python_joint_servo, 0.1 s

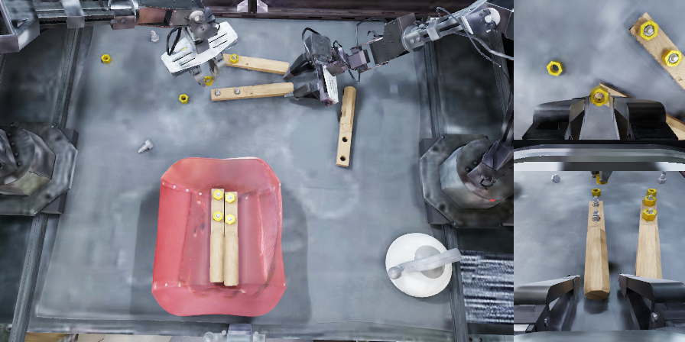R joints -52 23 39 104 47 -147, 219 -88 22, -10 84 -53, 99 10 -2, 40. L joints 30 20 6 -1 63 -96, 204 89 67, -1 0 -100, 57 -82 0, 18. Camera -246 -27 831, 30 1 -95, 3 -100 0
right.servo_j([-0.899, 0.408, 0.683, 1.807, 0.826, -2.573])
right.gripper.move(0.040)
left.servo_j([0.517, 0.356, 0.103, -0.017, 1.104, -1.668])
left.gripper.move(0.018)

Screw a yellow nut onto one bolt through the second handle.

right.gripper.move(0.039)
left.servo_j([0.489, 0.374, 0.086, -0.016, 1.086, -1.696])
left.gripper.move(0.000)
